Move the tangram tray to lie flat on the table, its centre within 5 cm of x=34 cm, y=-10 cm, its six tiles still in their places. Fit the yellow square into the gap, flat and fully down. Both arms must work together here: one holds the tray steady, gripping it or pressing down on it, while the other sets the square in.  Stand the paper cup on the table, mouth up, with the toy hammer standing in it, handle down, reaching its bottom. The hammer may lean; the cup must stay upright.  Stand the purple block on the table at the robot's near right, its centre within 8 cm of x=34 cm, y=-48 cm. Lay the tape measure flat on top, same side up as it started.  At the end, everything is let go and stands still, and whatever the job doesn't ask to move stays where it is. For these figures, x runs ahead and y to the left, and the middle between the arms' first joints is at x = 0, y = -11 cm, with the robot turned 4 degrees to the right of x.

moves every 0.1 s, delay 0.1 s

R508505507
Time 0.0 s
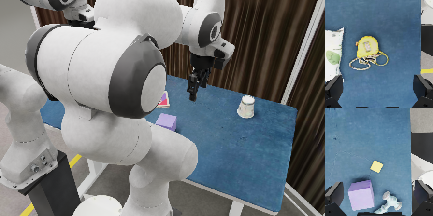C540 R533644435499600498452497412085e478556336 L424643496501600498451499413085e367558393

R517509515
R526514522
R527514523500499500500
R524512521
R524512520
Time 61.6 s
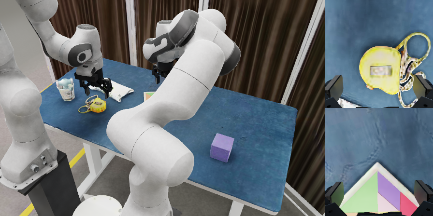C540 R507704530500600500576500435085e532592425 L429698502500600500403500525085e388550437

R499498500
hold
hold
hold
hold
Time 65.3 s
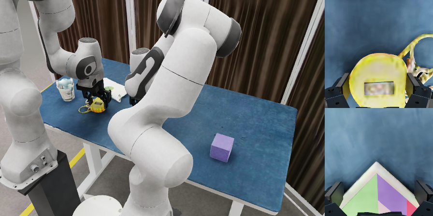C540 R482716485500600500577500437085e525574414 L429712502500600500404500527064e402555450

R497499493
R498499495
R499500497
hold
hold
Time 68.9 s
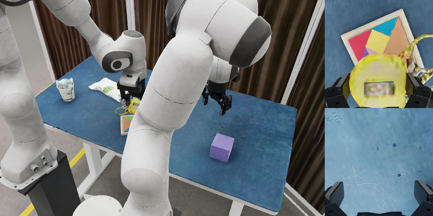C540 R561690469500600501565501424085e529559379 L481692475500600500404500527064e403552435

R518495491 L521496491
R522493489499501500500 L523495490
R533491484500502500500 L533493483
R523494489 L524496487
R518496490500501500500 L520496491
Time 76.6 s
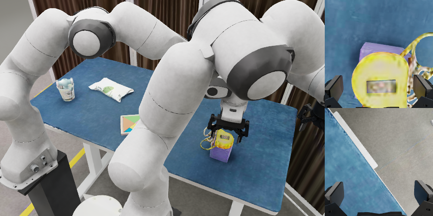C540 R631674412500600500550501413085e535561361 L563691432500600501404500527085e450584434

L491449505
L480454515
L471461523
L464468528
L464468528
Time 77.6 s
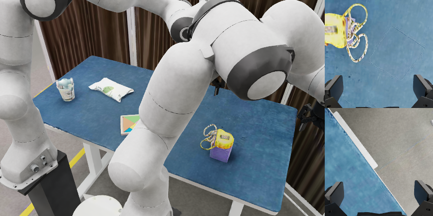C540 R631674412500600500550501413085e535561361 L536653457500600501404500527085e424560436

L478482515
L490492506
L496497501
L499500497
L500500498
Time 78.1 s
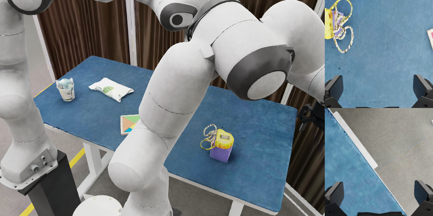C540 R631674412500600500550501413085e535561361 L531648461500600501404500527085e417557435

hold
hold
hold
hold
hold
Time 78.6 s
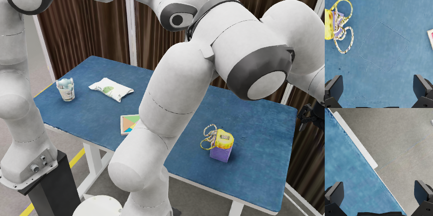C540 R631674412500600500550501413085e535561361 L531648461500600500404500527085e417557435

hold
hold
hold
hold
hold
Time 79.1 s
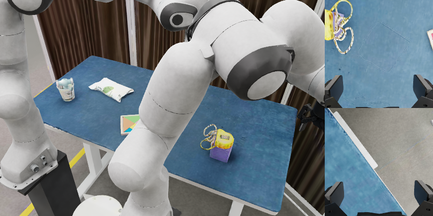C540 R631674412500600500550501413085e535561361 L531648461500600500404500527085e417557435

hold
hold
hold
hold
hold
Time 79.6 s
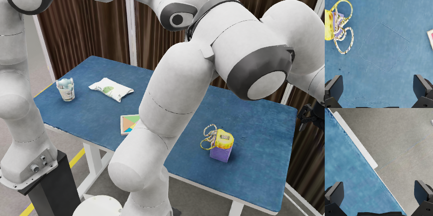C540 R631674412500600500550501413085e535561361 L531648461500600500404500527085e417557435

done
